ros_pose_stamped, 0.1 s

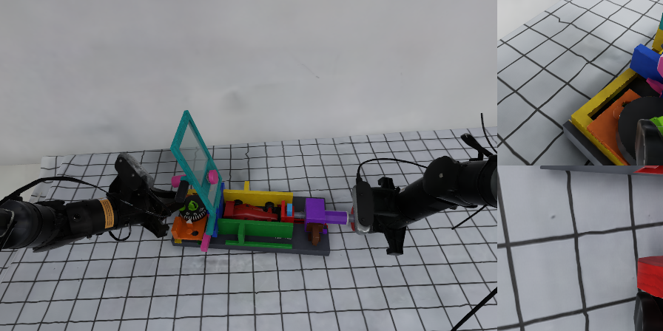R 367 -188 32, 29 24 -93, 96 -11 27, 14. L 396 197 93, 56 -66 -50, -76 -65 -1, 13. Camera 24 39 577, 69 2 -72, -1 -100 -4
right_pose: {position: {x: 0.3670, y: -0.1881, z: 0.0319}, orientation: {x: 0.719, y: 0.669, z: 0.189, w: 0.010}}
right_gripper: {position: 0.0142}
left_pose: {position: {x: 0.3959, y: 0.1970, z: 0.0928}, orientation: {x: 0.784, y: -0.367, z: 0.456, w: 0.207}}
left_gripper: {position: 0.0133}

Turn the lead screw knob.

right_pose: {position: {x: 0.3623, y: -0.1872, z: 0.0334}, orientation: {x: 0.712, y: 0.677, z: 0.186, w: 0.005}}
right_gripper: {position: 0.0000}
left_gripper: {position: 0.0000}
